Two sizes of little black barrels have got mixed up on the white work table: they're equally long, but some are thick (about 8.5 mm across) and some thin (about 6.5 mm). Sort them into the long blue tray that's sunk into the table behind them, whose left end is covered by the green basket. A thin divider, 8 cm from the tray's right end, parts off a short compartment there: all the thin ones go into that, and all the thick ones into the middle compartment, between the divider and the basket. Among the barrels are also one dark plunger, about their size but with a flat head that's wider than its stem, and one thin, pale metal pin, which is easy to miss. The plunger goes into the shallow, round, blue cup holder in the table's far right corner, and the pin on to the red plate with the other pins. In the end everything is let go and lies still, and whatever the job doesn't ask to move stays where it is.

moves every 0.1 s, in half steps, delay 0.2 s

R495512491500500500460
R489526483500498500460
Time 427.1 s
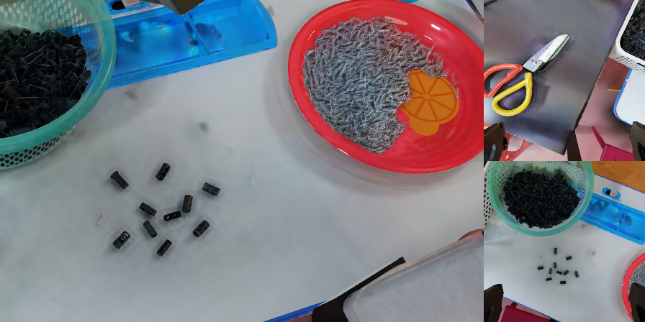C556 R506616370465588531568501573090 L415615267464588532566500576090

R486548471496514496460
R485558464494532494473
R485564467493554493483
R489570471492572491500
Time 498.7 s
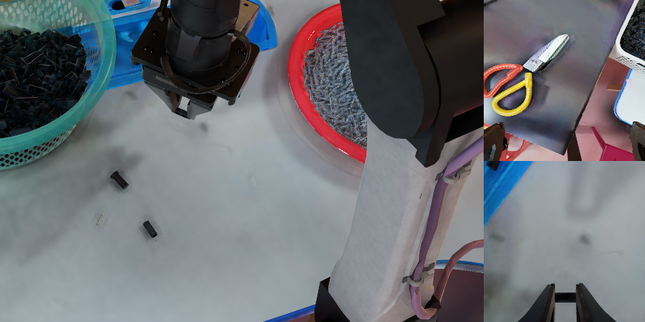C556 R514680389500600505596501472014 L415615267464588532566500576090

R544496635509422495500
R541502627507426496500
R536514610506432497500
R529522597506438497500
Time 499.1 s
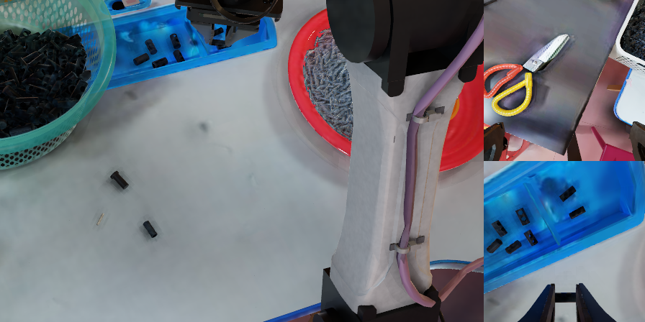C556 R522680412500599511600499504014 L415615267464588532566500576090

R518536571504448499500
R510546554504456502500
R503548535503468503500
R498546530504476504500
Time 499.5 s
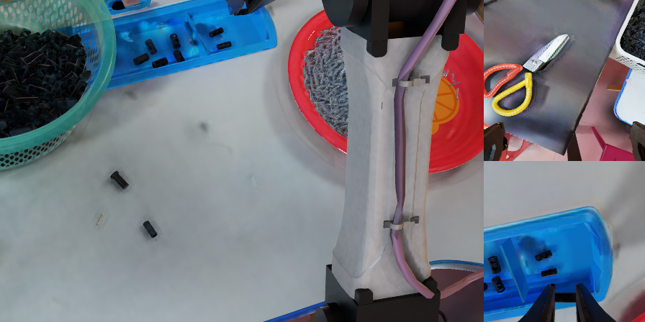C556 R527686423501599511596496528014 L415615267464588532566500576090

R491532525507484504500
R487524521507488504500
R488516514506492506500
R491514508503494506500
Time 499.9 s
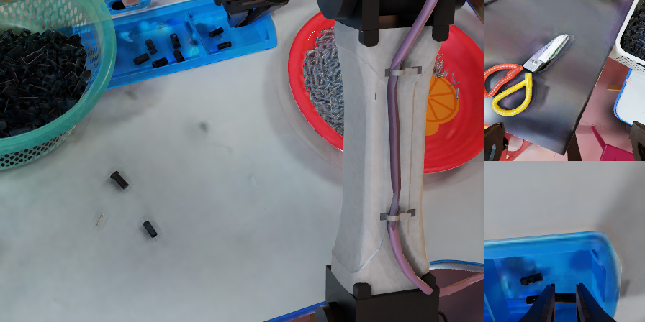C556 R527691426500599512593496535014 L415615267464588532566500576090

R494512506500494506500
R493510504498494504500
R493510504498494504500
R493508504500494503500
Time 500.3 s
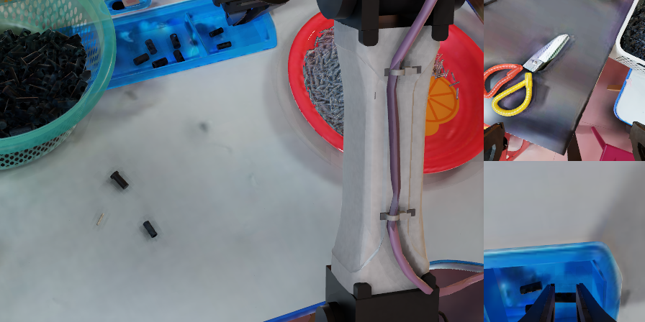C556 R527692426500599513593496536014 L415615267464588532566500576090

R494506506501496504500
R494506506501496504500
R494506506
R493506504500496503500
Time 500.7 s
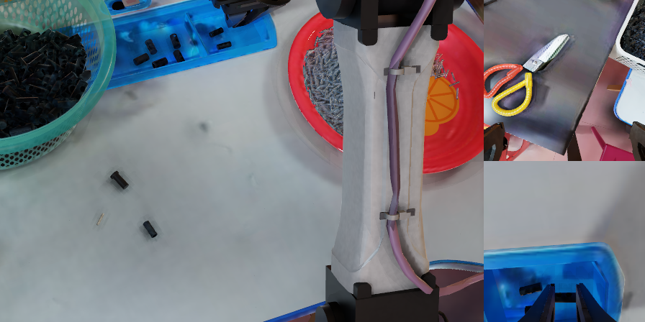C556 R527692426500599513593496536015 L415615267464588532566500576090

R493506504500496503500
R494506503
R496506504
R496506504
R496506504
R496506504
R496506504
R496506504
R496504504
R496500504
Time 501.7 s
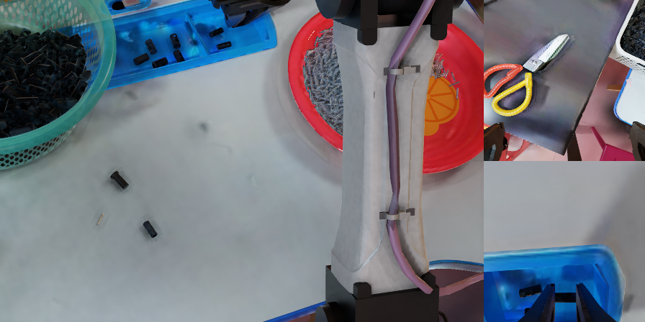C556 R527693426499599513593496537014 L415615267464588532566500576090

R496496504
R498496504
R500496503
R500496503
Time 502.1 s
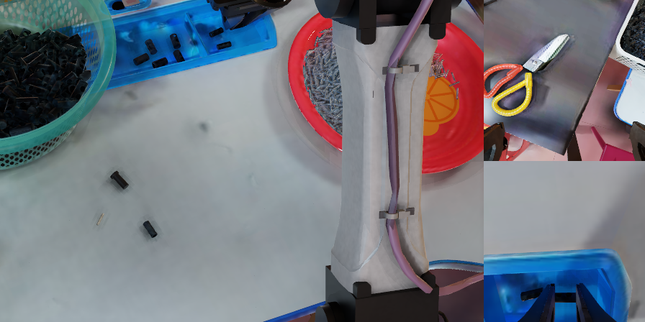C556 R526694426498599513593497538015 L415615267464588532566500576090

R500496503
R500496503501500501514
R500496503501500501511
R500496503500500500506
hold
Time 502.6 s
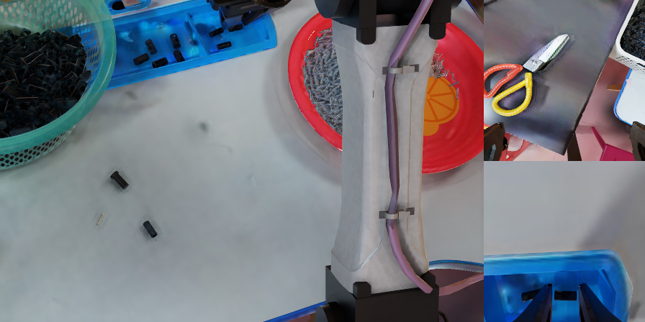C556 R526694426498599513592497538026 L415615267464588532566500576090

R501496501
hold
R497482500
R493468498500498500500
R489438480501496501500
R487412460504494502500
